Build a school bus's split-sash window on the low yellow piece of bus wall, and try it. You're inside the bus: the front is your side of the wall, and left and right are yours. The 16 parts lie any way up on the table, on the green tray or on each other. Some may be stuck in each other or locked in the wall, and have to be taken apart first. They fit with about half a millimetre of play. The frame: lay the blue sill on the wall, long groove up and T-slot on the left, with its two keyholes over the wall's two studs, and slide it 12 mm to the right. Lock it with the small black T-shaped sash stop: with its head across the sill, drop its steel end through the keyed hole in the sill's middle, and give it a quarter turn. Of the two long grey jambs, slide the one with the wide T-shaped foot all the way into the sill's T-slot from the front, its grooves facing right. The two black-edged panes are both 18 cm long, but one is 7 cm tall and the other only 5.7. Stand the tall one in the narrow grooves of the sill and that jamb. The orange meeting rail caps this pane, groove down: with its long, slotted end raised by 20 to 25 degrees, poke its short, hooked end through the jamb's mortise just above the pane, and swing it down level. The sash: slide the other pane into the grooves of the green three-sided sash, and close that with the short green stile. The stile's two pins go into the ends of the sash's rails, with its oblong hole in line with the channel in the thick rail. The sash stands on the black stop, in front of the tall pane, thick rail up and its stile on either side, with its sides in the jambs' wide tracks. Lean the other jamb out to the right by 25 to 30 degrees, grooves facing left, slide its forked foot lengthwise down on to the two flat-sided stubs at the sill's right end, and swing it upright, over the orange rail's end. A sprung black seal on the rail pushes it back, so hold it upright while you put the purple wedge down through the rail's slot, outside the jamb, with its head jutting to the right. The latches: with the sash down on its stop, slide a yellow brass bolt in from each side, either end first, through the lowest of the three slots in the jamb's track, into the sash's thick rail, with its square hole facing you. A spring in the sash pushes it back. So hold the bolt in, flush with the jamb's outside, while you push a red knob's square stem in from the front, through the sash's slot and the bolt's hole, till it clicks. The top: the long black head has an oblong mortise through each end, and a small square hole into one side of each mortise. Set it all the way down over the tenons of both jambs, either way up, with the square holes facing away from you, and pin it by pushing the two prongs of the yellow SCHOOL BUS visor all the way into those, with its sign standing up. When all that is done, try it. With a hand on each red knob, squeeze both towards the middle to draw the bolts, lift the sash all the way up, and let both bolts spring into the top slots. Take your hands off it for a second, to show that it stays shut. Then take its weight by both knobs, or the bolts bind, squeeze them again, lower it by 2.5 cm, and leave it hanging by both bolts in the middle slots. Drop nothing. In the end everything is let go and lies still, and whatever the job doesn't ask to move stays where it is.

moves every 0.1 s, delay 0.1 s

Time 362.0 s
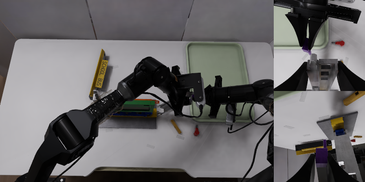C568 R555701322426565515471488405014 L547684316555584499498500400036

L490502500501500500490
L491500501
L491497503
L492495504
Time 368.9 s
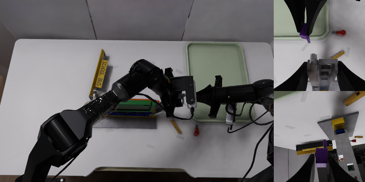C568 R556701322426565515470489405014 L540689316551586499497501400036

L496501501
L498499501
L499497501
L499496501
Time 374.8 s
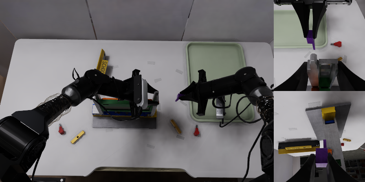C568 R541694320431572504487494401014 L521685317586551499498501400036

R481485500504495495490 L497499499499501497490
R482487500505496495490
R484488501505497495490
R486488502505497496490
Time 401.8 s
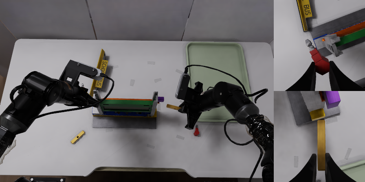C568 R543700312459591510524501597010 L464673313515595527592496460016

R488487500500485506491 L535498487501505502490
R488488501500486506491 L534501486501504502490
R489492502500488504491 L529508485501504503490
R490496502500491503491 L522512485501503504490
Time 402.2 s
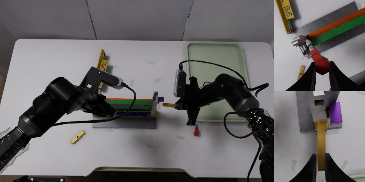C568 R539696314453588505509500600010 L476675307515596525588498453016

R492498502500493502491 L516514488500502504490
R493499501499494502491 L512513491500502503490
R493498499499495502491 L509509495
R495498497498497501491 L505508497
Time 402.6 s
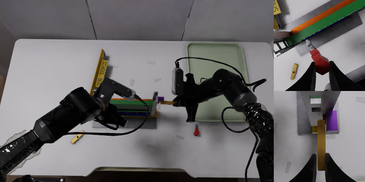C568 R537697316452588504504498600010 L481680302512597522586501450016

R496498495 L502508499502500501490
R497499495 L500507501
R498499495 L500506501
R499499495 L500506502502499501490
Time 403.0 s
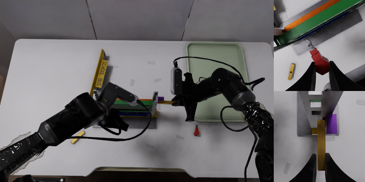C568 R537696317452587504503497600010 L482683300511597522586501449016

R499499495 L500506501
R499499495 L500506501501500501490
R499499495 L500503502
R499499495 L500500504
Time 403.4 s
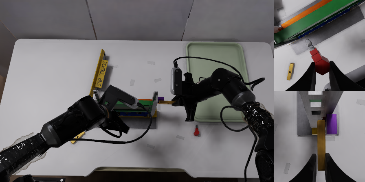C568 R537696316452587503503498600010 L482686300510597521586502449016

R499499496 L500499504
R499499498 L500498504
L500498504
L500498504
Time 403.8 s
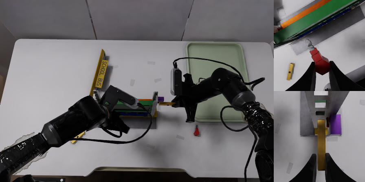C568 R537696315451587501502499600010 L482686300510597521586502449016

L500498504
L500498504
L500498504
L500498504
L500498503
L500498503
L500498502
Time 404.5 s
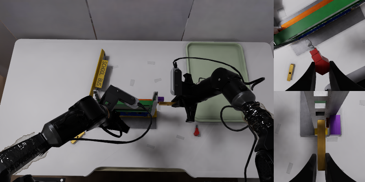C568 R536696315451587501502499600010 L482686300510597522586503449016

L500498501
L500498501
L500498501
L500498501
L500498501
L500498501
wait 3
R497500499500500501491
R494500498499500502491
R494501498
R496501498
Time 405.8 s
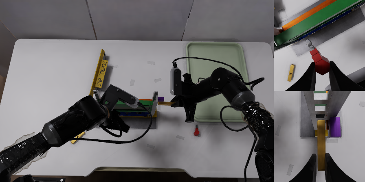C568 R535696315450586501502500600010 L482686300510597523586503449016

R499501499
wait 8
R498501499
R496501499
R495501499
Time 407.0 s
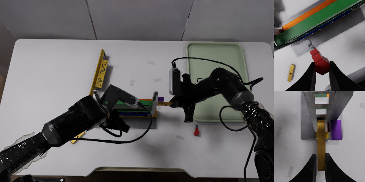C568 R534696315450586501502500600010 L482686300510597523586503449016

R494501500
R494501501
R493501501
R490500501
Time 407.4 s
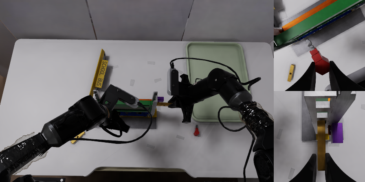C568 R533697315450586501503501600010 L482686300510597523586503449016

R488499501
R487500501
R491500501
R492499501
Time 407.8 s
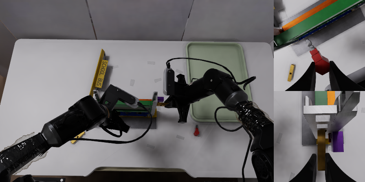C568 R530697315450586501503501600010 L482686300510597523586503449016

R492500501
R490500501
R490499501
R493500501
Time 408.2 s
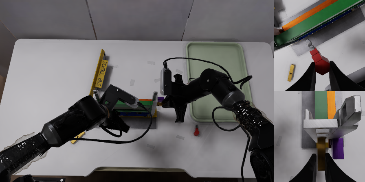C568 R527696315449586501503501600010 L482686300510597523586503449016

R496500501
R498499501
hold
hold
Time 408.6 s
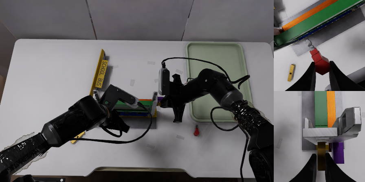C568 R526696315449586500503501600010 L482686300510597523586503449016

hold
hold
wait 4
R500500501500499500514
R500500500500500500506
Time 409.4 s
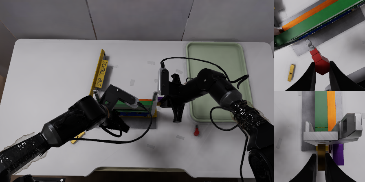C568 R526696315450586501502501600012 L482686300510597523586503449016

hold
hold
hold
hold
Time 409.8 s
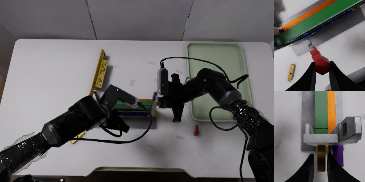C568 R526696315449586501502500600016 L482686300510597523586503449016

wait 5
R509493500
R517485500
R520483500496506501500
R519482500493513503500
R513486500490517504500
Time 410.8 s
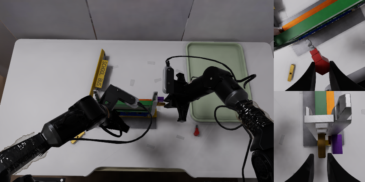C568 R531693315449586500507505600016 L482686300510597523586503449016

R508490499488520504500
R504494497486520504500
R503496497486521505500
R502497496485521505500
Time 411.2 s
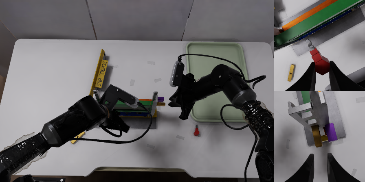C568 R534692315447585500529519594016 L482686300510597523586503449016

R502498496485520505500
R501497496486520505500
R501498496486520505500
R501498497485520505500
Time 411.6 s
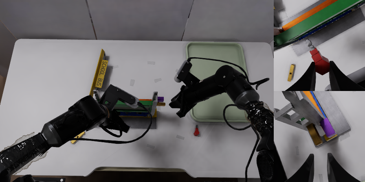C568 R535693313443582499548534581016 L482686300510597523586503449016

R501498498485520505500
R501498498485520505495
R501499497485520504495
R500499497484520504500
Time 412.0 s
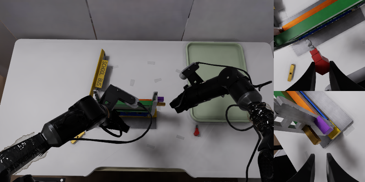C568 R535693313440580499563548561011 L482686300510597523586503449016

R500499497484520505500
R500499498484520505500
R500500497484520505500
R500500498484519505500
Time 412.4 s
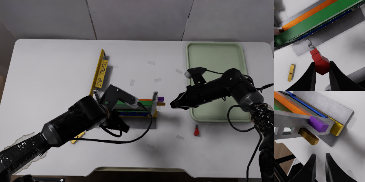C568 R536693312437578500572559537011 L482686300510597523586503449016

R501500498484519505500
R501500499484519505500
R500501498484519505500
R500501498483519505500
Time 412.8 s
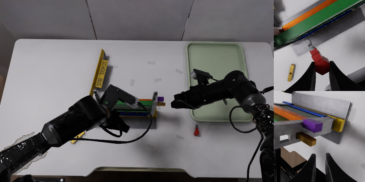C568 R536693311434575501575566511011 L482686300510597523586503449016

R500501498483519505500
R500501499483519505500
R500501499483519505500
R500502499483519505500
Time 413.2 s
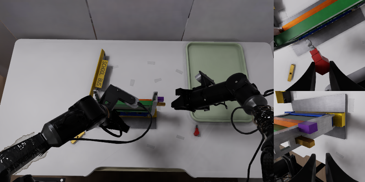C568 R536694311431572502571568483011 L482686300510597523586503449016

R500502499483519505500
R500502500483519505495
R501502501482519505495
R501502502482519505500
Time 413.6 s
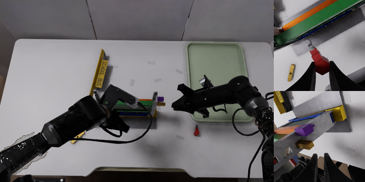C568 R536694310428570503562566457004 L482686300510597523586503449016

R501503501482519505500
R500504500482519505500
R500504500482519505500
R500504502482519505496
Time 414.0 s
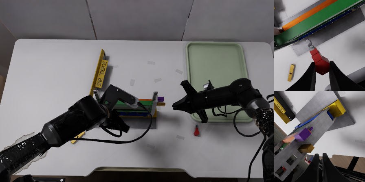C568 R535694310426567505548558434003 L482686300510597523586503449016

R500504503482519505500
R500504503482519505500
R500504503482519505500
R500505503482519505500
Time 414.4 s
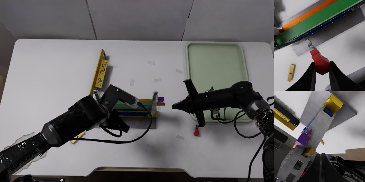C568 R535694310424565507533547418000 L482686300510597523586503449016

R500505503482519505500
R498506503482519505500
R497506503482519505500
R493506503484516505500
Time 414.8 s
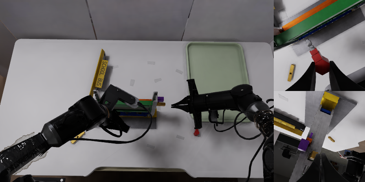C568 R534695311422562511511530405000 L482686300510597523586503449016

R490507502487513504500
R486505501492508502500
R484504501495505501500
R484503501497503501500
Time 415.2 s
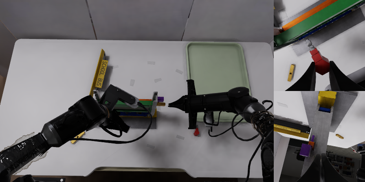C568 R530696312422561513500520402000 L482686300510597523586503449016

R484502501
R485502501
R485502501
R489502501
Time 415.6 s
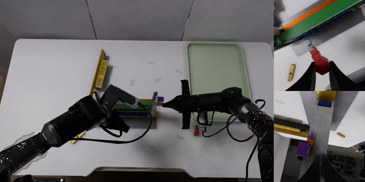C568 R526696312422561513499519402000 L482686300510597523586503449016

R491502502
R491501502
R490501502
R491500503
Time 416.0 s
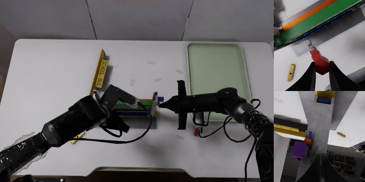C568 R523696312422561512499519402000 L482686300510597523586503449016

R492500503
R491499503
R491499502
R493498502
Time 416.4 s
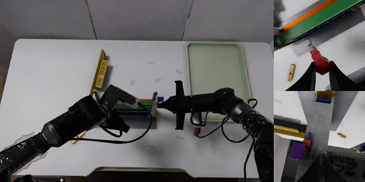C568 R522697312423562513498518402000 L482686300510597523586503449016

R495497503
R496497503
R496497503
R496497502
R496497502
R496498502
R496498502
R497498502
R497497502
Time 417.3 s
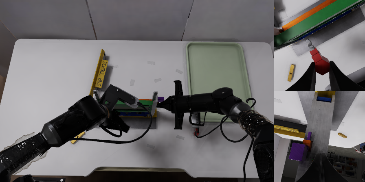C568 R521697312422562513498518402000 L482686300510597523586503449016

R497497501
R497498501
R497497501
R497497501
R497497502
R497498501
R502498502
R506498502
R506498502
R507498500
R507498499
R508498498
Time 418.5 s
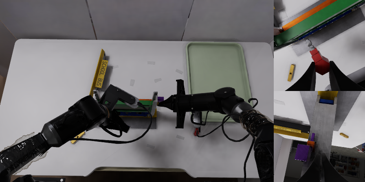C568 R523697313422561514496517402000 L482686300510597523586503449016

R509499498
R509499499
R508500499
R505500498
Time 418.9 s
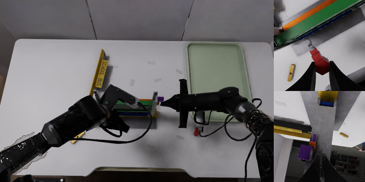C568 R526697313422561514496517402000 L482686300510597523586503449016

R503499498
R501499498
R501499498
R501499498
R501499498
R501499498
hold
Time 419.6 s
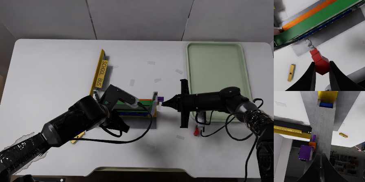C568 R526697313422561513497517402000 L482686300510597523586503449016

hold
hold
hold
hold
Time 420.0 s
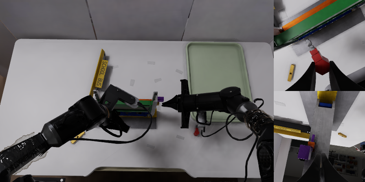C568 R526697313422561513498518402000 L482686300510597523586503449016

R497500501
R494499502
R491500502
R489500502
R492501502
R492501504
R492501505
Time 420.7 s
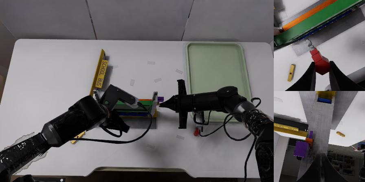C568 R524696312421561511500519402000 L482686300510597523586503449016

R492502505
R493502505500503500500
R492502504
R494502504
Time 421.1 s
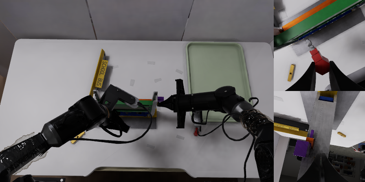C568 R522696313422561513500520402000 L482686300510597523586503449016

R495501503
R496501503
R496502503
R496501503
R496501503
R496502503
R496502503
R496501503
R497501503
R497502503
R497501503
R497501503
R495502503
R494502503
R493502504
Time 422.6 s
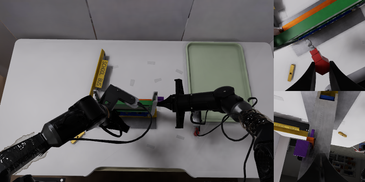C568 R521696313422561513499520402000 L482686300510597523586503449016

R493502504
R494501504
R495501503
R495501503
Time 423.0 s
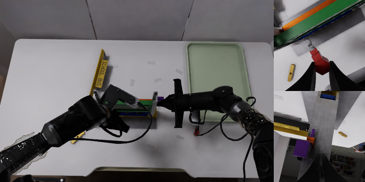C568 R521696313422561513500520402000 L482686300510597523586503449016

R496501503
R496501503
R496501503
R496501503
R496501503
R497501502
R498501501
R499501501
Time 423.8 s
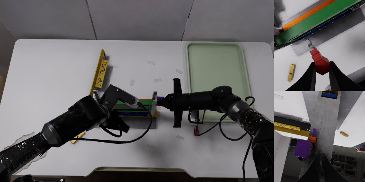C568 R520696314422561514498520402000 L482686300510597523586503449016

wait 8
L514505501
L529509501500501499490
L531510502
L535513501
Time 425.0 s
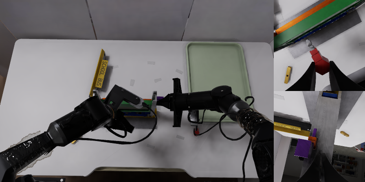C568 R520696314422561514498519402000 L488687300511597522586502449016

L538515500501501499490
L534514500
L531514499501501498490
L527513500
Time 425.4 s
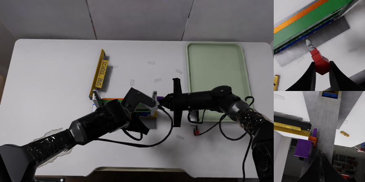C568 R520696314422561514498519402000 L499691300512597523585502448016

L525512499500501499490
L522511499
L518509500
L514508502500501499490
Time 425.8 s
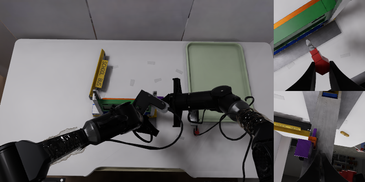C568 R520696314422561514498519402000 L505694299512597522585501447016

L512507504
L511507505
L510506504
L510507504
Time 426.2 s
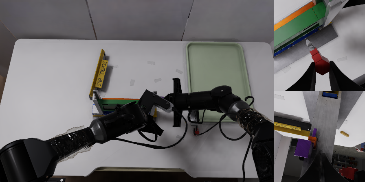C568 R520696314422561514498519402000 L508695301513597522585501447016

L509506504
L507505502
L504504501
L503503500
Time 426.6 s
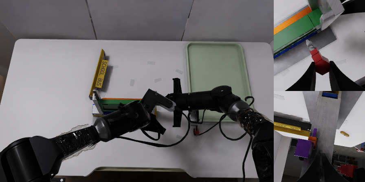C568 R520696314422561514498519402000 L510696301513597522585501447016

L503503500
L503503500
L503503500
L503503500
L502503500
L502502500
hold
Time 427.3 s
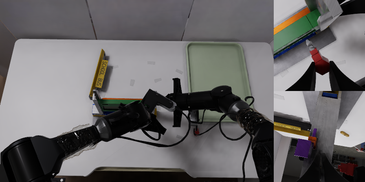C568 R520696314422561514498519402000 L510697302513597522585501447016

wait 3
L501500503500501499490
L502499505500501498490
L501499505
L500500504
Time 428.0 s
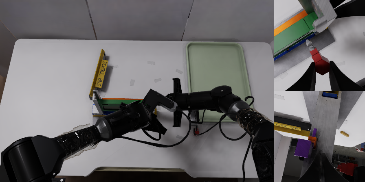C568 R520696314422561514498519402000 L511696302515596523583500445016

L499500502
hold
hold
L499500501
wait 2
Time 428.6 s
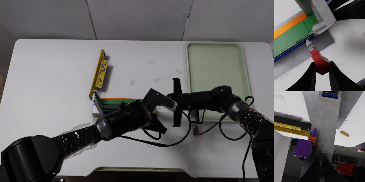C568 R520696314422561514498519402000 L511696302515596523583500445016

hold
hold
hold
hold
hold
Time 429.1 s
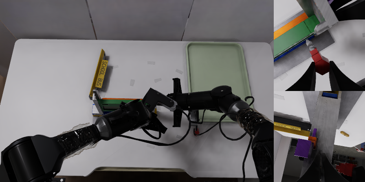C568 R520696314422561514498519402000 L511696303515596522584499445016

hold
L499501502
L498501504500499500490
L498501504
L499501502
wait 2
